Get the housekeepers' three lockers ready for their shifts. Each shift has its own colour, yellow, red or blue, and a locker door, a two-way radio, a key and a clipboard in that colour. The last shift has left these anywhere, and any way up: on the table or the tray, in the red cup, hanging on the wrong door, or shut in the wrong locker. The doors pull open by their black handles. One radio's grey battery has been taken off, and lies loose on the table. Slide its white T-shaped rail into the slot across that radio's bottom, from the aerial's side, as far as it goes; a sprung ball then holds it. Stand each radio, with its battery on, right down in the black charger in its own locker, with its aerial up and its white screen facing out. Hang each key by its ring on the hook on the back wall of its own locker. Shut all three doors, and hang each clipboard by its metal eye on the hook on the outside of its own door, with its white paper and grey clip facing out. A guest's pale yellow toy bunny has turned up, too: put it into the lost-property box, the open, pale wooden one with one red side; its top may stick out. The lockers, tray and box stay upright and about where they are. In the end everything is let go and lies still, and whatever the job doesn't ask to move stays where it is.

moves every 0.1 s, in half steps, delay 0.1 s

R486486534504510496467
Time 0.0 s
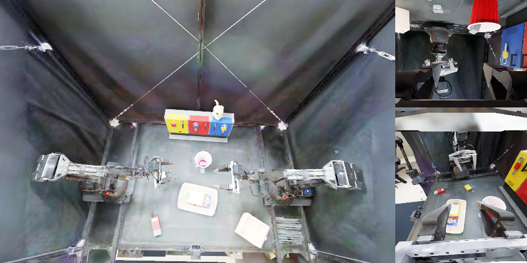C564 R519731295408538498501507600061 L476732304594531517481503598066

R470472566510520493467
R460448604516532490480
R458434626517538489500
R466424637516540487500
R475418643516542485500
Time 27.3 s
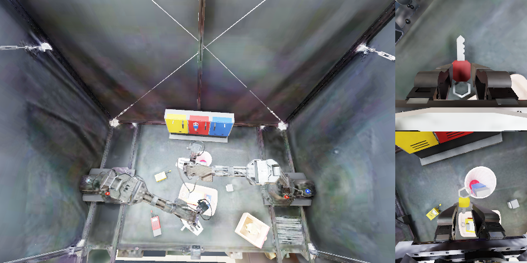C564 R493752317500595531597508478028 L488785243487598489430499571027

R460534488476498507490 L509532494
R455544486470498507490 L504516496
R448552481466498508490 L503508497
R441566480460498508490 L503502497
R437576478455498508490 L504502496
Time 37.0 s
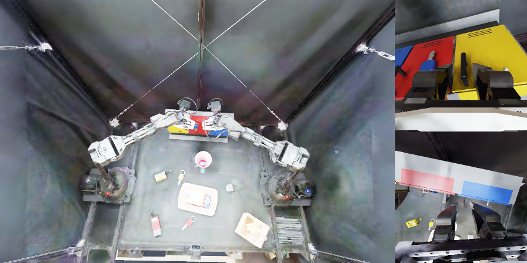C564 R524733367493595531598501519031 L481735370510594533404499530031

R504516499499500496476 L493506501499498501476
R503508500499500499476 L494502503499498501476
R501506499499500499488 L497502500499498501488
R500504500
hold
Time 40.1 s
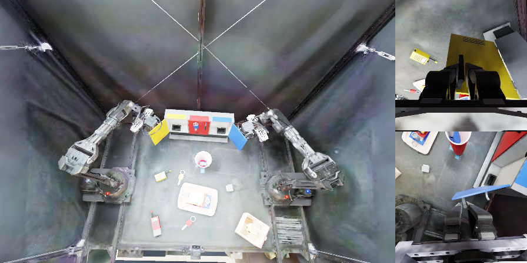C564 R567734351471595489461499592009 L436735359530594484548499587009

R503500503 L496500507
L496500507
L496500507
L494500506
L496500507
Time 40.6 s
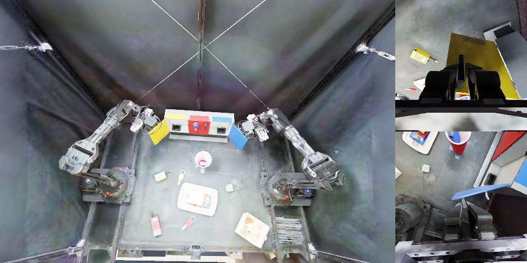C564 R567734352471595488461500592009 L436735359531594483549500587009

L496500504
L496500504
L496500504
L496500504
L496500504
L496500504
L496500504
L496500504
L496500504
R500500500500500500514 L496500504501498501513
R499500501500500500514 L496500504501498501513
R497498500500500500510 L503498500500500500509
R494496497 L518496490
R493496496 L518498490
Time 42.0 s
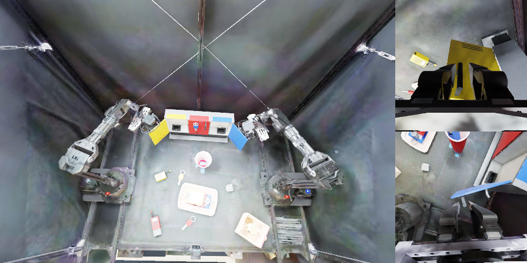C564 R568735352472595488462501592022 L433736361529594485546500589021

R494496497 L516498490
R494496497 L509498494
R497486500 L501490499
R504476501 L496482501
R513458504 L490468504
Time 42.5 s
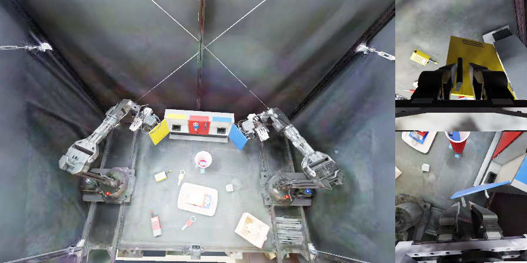C564 R568733352472595488461500592022 L434734360530594484548500588021

R520440509 L487458507
R506436514509510494500 L480446511
R486436520514522489500 L476440513
R453440518523530489500 L480460508
R432444516530532490500 L486480506
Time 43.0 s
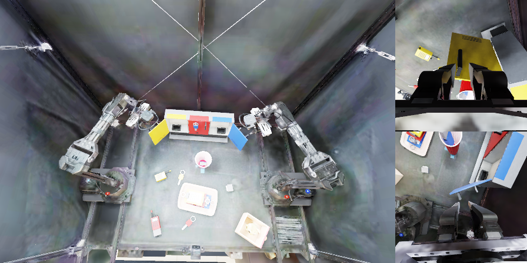C564 R565720356477597500476494597022 L432724361530594483549500587021

R415438511538536496500 L494494503
R407430508542540500500 L494496503
R404422499544542510530 L493496501
R404420494544540516530 L494496503
R410426488544540522518 L496496501
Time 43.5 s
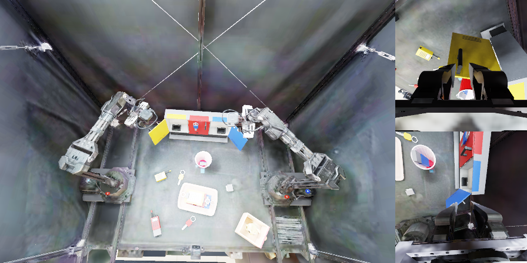C564 R544705356480591536511465593051 L432724362530594483548500588021

R415430485542540523500 L496498501
R424446488541542524500 L497498500
R431456492539544526500
R434478501538544524500
R436492507539546523500
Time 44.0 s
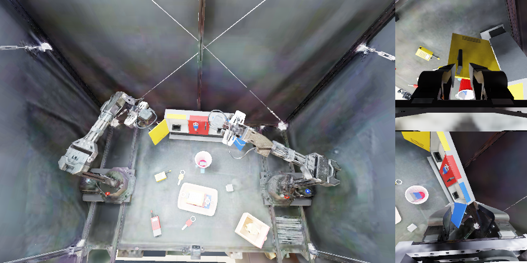C564 R528696354484573567550448569052 L431724362530594484548500588021

R439514512537548523500
R440526517537548526500
R439542521537548529500
R438550519537546531500
R438560519538540536500
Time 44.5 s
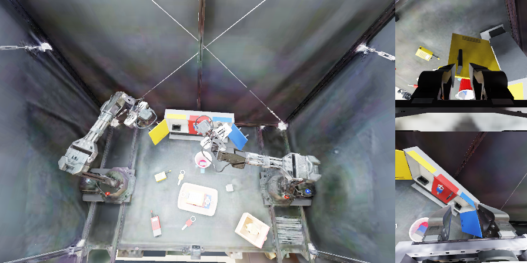C564 R516705357498554584580450534052 L431724362530594484548500588021

R438566519538536538500
R438576517536532543500
R439582515535528547500
R442584512534522548500
R446588511532516547500
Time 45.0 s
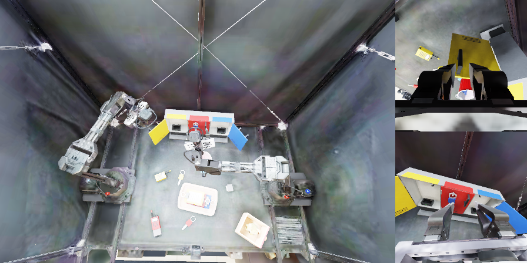C564 R502728360507531595598482499052 L431724362530594484548500588021

R460566520525510537500
R474546528520506526500
R487512524514502514500
R497494517508500506500
R500482514506500503500
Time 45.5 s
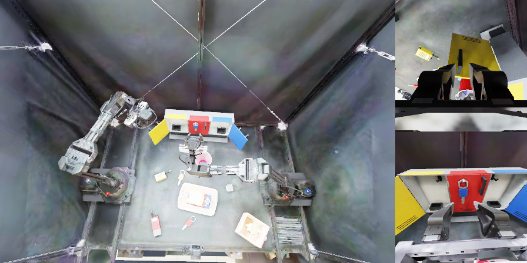C564 R498739362506523597600496494052 L431724362530594484548500588021

R500482511
R501480510
R501480510
R503484509
R503486506
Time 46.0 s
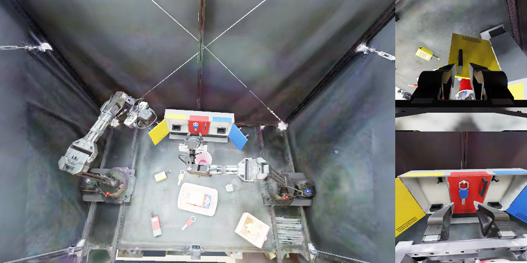C564 R498738363506521597600496494052 L431724362530594484548500588021

R503490503
R501490501
R500492500
R501494499
R501496499
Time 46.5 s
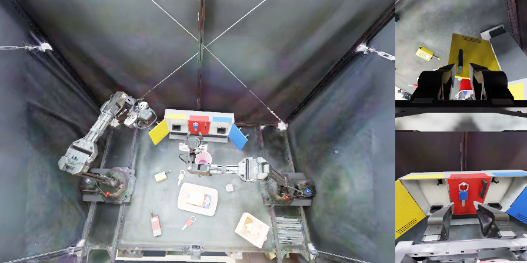C564 R498736363506521598600497494052 L431724362530594484548500588021

hold
hold
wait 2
R501504516
R503504528
R505504537
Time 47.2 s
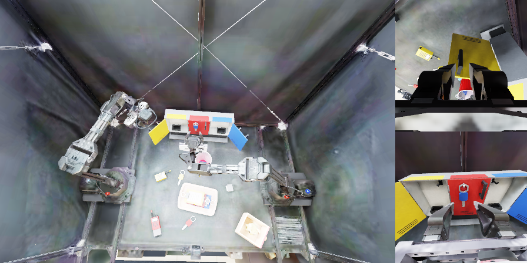C564 R498736364506521598600498495052 L431724362530594484548500588021

R505504525
R503504520
R500506517
R500506520
R501508518
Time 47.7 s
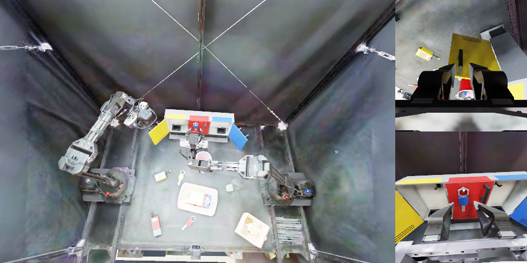C564 R499736370506521598600498494052 L431724362530594484548500588021

R501508518
R501508518
R500510517
R497510511
R499510507
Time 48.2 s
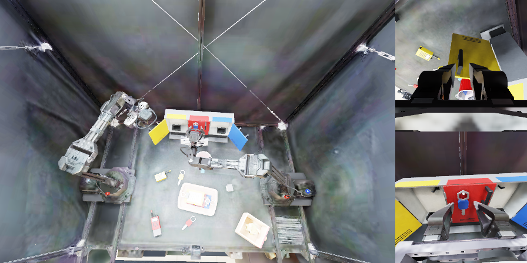C564 R499736372506521598600498494052 L431724362530594484548500588021

R497512503
R497512503
R496510501
R497510503
R497510503
R499506501
hold
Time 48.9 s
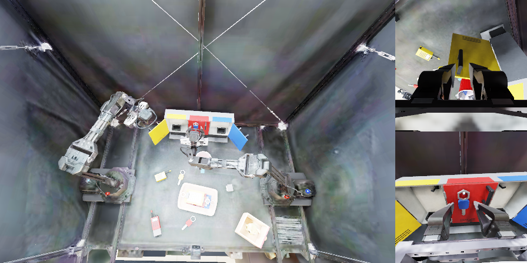C564 R499737373506521598600498494052 L431724362530594484548500588021

hold
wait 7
R500502500499502501460
R500502500500502500460
R500500500500502500462
R503500500500502500474
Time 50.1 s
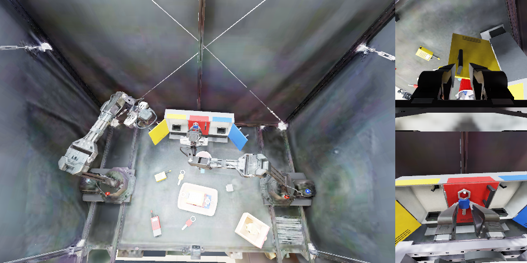C564 R499737373507521597600498494027 L431724362530594484548500588021

R501500499500500500474
R501500499500500500474
R500488500
R500476500
R500476500
R500476500
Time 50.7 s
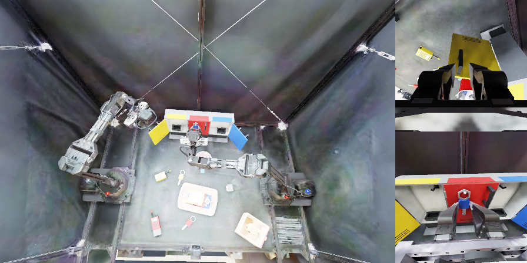C564 R499737373507522597600496494027 L431724362530594484548500588021

R501478499
R500478500
R500478500
R500478500
R500484500
R500490500
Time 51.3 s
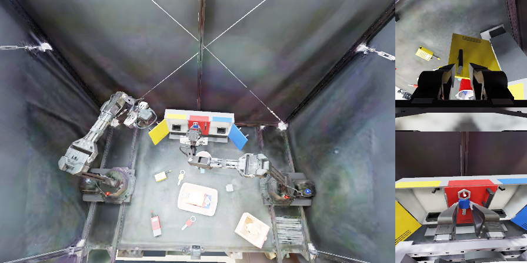C564 R499735373507521597600497494027 L431724362530594484548500588021

R500496500
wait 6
R499500490
R499502482
R499502476
R497502480
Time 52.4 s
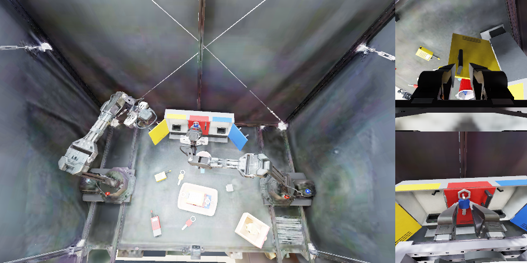C564 R499734372508521597600497493027 L431724362530594484548500588021

R496506476
R497508477
R497508475
R496508473
R497510477
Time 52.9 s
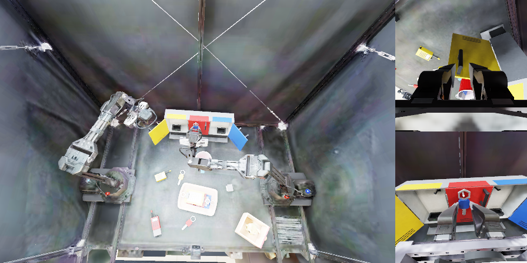C564 R499733369507521598600498493027 L431724362530594484548500588021

R500510483
R502510487
R501508490
R499510490
R499512490
R499510490
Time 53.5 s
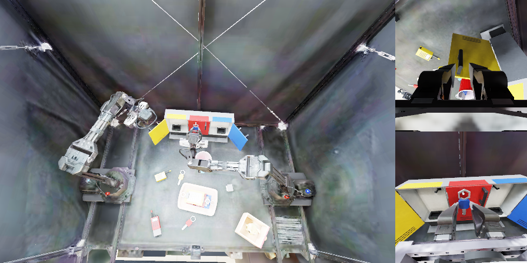C564 R499734368507521597600498493027 L431724362530594484548500588021

R500508494
hold
hold
hold
hold
R506514486499496501490 L507490484500486506531
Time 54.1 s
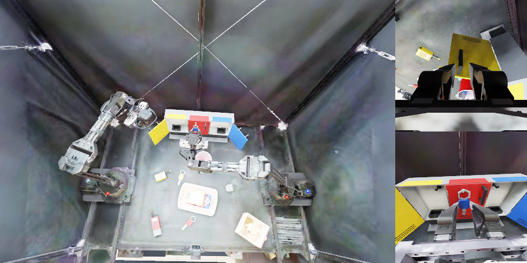C564 R499734367507521597600497493027 L431724362530594484548500588021

R511526475497490500490 L517480469498472513531
R521522468497486500490 L530474448498460518518
R530516468499486499490 L539480437497454523500
R544506476500486500490 L544492437494448523500
R555502485501488499490 L549502441494446523500
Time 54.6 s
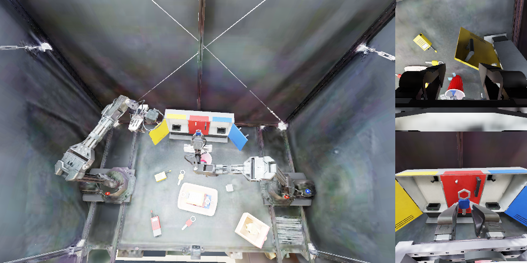C564 R505739361499523597600498501027 L437719352521597490514507599052

R565494495503488497490 L557524447491446523500
R569490502504486496490 L567540451491446523500
R568490512503486497490 L580570450490446524500
R565492520503488497490 L587590448489446525500
R558498527501488499490 L587606443489446525500
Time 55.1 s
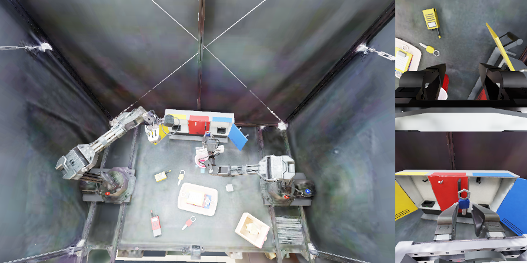C564 R519736361488521597599497513028 L455731339508599488461514591052

R552502530500488497490 L584612440490446524500
R541510530499488499490 L575618434491446523500
R534516529496486499490 L570618431494446523500
R524516538496490499490 L560620424496444521500
R518514547497494497490 L553620417498440521500
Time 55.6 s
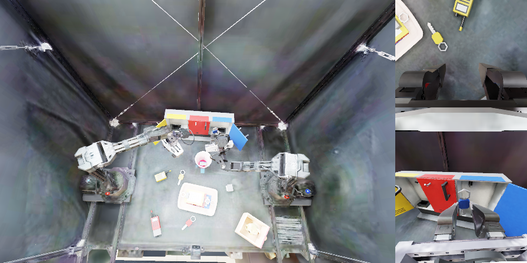C564 R526737367478523595597499523028 L471756324498599483422509562052

R510512535 L540614415503438520500
R506510520 L530606414504440518500
R503510509 L517592432504456513500
R501510504 L506582449503470509500
R504510504 L500552475501486504500
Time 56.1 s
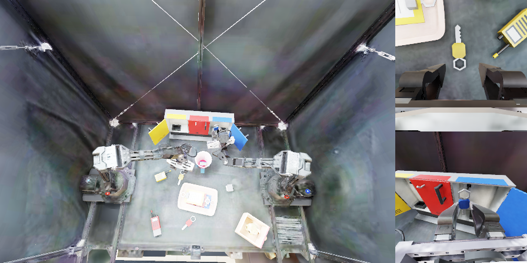C564 R527737370477523595597499523028 L477776309495598483404500529052

R504510504 L496526490501494504500
R504510504 L496510499
R503508503 L494506500
R501506501 L494506500
L496506499
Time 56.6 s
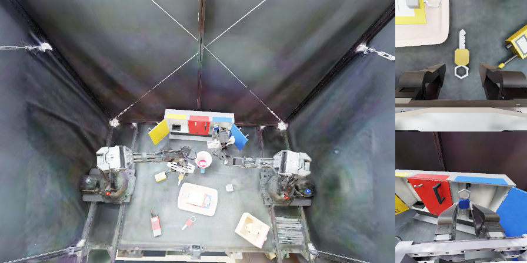C564 R528738371478523595597498523028 L477777309495598483404500526052

L496506499
L497504500
hold
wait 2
R501500518 L499522496
R503502537 L497542491
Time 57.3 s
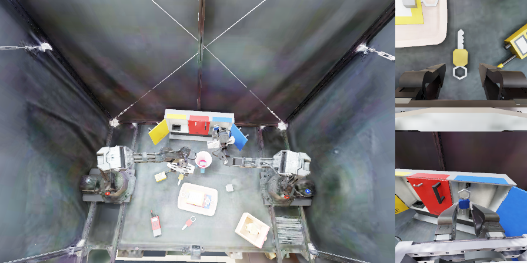C564 R527739371478524595597497523027 L476779309494598484404498527052

R504502547 L497550489
R501496547501500504490 L500546489
R496492527 L500528494
R494492523 L501520496
R496492527 L499518496
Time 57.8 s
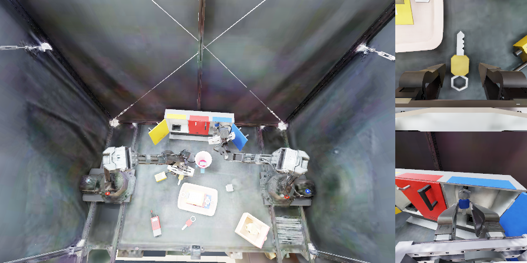C564 R528740378477524594597497524027 L476788307494599484404498526052

R498492524 L500512494
R498492524 L500506497
R496490521 L501504499
R494490517 L501504499
R494496511 L501504499
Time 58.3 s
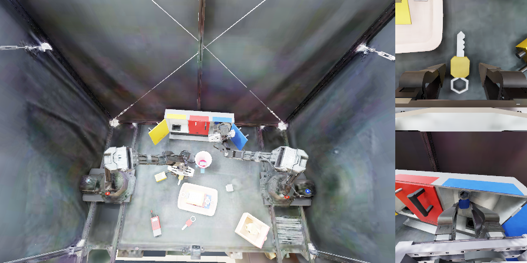C564 R529741383478524595597497523027 L476789307494599484403498526052

R493500507 L500504497
R493506504 L500504497
R496504504 L500504497
R499502504
R499500504 L500504497
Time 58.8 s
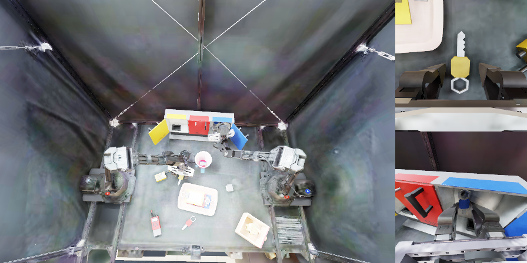C564 R528742383477523595597498524027 L476789307494599484403498526052

hold
hold
L500504497
L499504499
L500504497
L499504499
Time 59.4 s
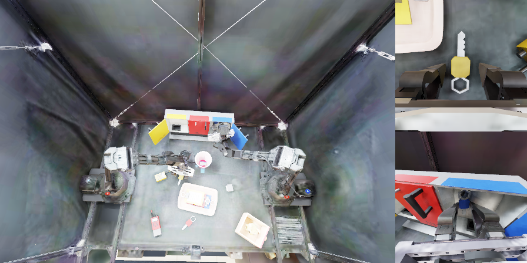C564 R528742384478523595597498523027 L476789307494599484404499526052

hold
hold
L499504499
L500504497
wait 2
L499504499
R500502500501500499514 L499504499500502500460
R499502499500500500514 L499504499500502500460
R499500499500500500512 L496504499499502501462
R500494500 L499504499500502500473
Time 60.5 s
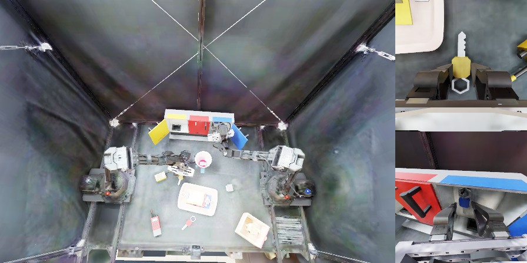C564 R529743384478524595597498523040 L476789307494599484404499527028

R499492499 L500502500500502500473
R499492499 L499502499500500500473
R499492499 L496504499
R500492500 L499504499
R499494499
R499496499
R500496500
hold
